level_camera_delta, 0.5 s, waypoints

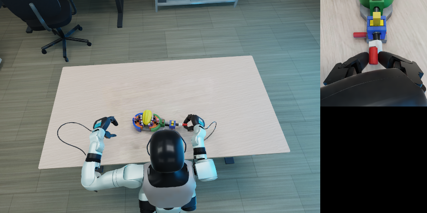R 131 1034 428, -64 76 6, 11 1 99, 14, tips -10 72 124, -9 93 122, -47 42 55. L -263 931 360, 50 87 -1, 2 0 100, 48, tips 13 51 127, 14 108 132, 46 40 54. Camera 1105, -2 88 47, 100 2 0

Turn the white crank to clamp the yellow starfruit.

R502506488501501499486t500500500i500500500 L500500500500500501505t500502500i500500500m500500500
